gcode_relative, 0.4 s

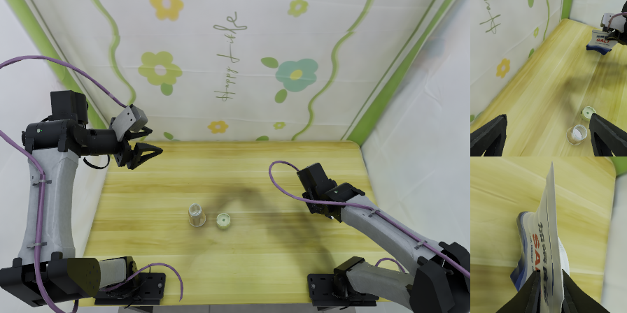R 258 -269 128, 54 -30 -79, 22 -85 48, 13. L 279 220 362, 42 -74 -52, -86 -50 2, 66. Camera -128 24 908, 56 -2 -83, 0 -100 2

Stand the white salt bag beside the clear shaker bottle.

T1 G91 G1 X11.7 Y80.7 Z11.5 A-0.9 B0.8 C10.5 S0.0
T2 G91 G1 X0.0 Y0.0 Z0.0 A0.0 B0.0 C0.0 S66.4
